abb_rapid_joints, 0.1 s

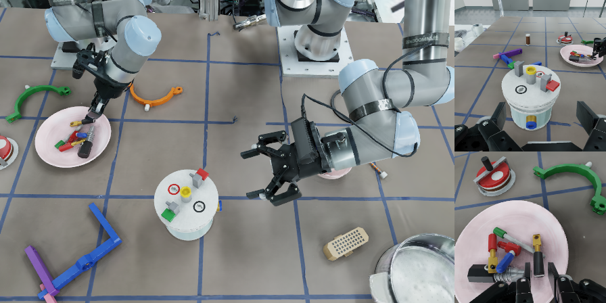R joints 105 -84 144 -150 -127 109, 331 -314 55, 13 -58 -81, -98 2 -18, 25. L joints -81 -111 -111 -55 26 98, 580 85 192, 9 -89 -44, -99 -10 1, 88. Camera 876 14 801, -50 5 -86, 1 100 5
T_ROB_R: MoveAbsJ [104.6,-83.9,144.1,-150.2,-127.1,108.8], vmax, fine, tool0;
T_ROB_R: g_MoveTo 25.2;
T_ROB_L: MoveAbsJ [-81.5,-111.4,-110.6,-55.3,26.3,97.7], vmax, fine, tool0;
T_ROB_L: g_MoveTo 87.6;

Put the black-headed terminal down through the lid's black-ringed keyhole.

T_ROB_R: MoveAbsJ [102.8,-80.3,145.6,-156.6,-127.5,106.5], vmax, fine, tool0;
T_ROB_R: g_MoveTo 24.4;
